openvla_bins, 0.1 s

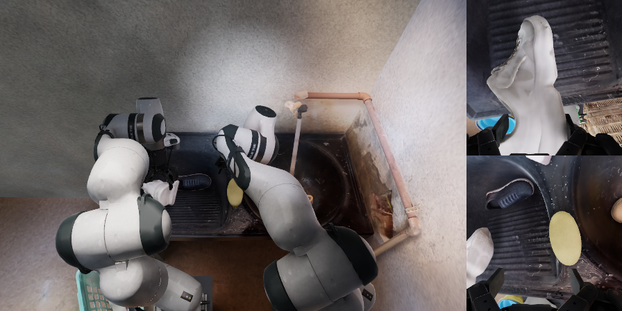R -12 84 1079, -32 62 72, 93 35 10, 89. L -280 125 1064, 2 90 44, 99 6 -16, 77. Camera 1102, -1 -55 -84

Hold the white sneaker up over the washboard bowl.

123 126 125 121 122 140 255 131 121 122 130 127 121 115
